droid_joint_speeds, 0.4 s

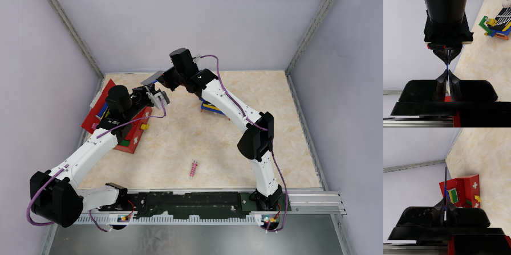R joints 42 123 126 -33 2 88, 446 130 285, 66 56 -50, -36 -35 -86, 4. L joints -20 71 52 13 14 63, 405 154 292, 83 -55 -12, -35 -35 -87, 4. Camera -107 -19 862, 48 3 -88, 0 -100 -3

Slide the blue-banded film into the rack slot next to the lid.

[0.00, -0.01, -0.04, 0.02, 0.01, -0.01, 0.40, -0.01, -0.01, -0.01, 0.00, -0.03, -0.01, 1.00]
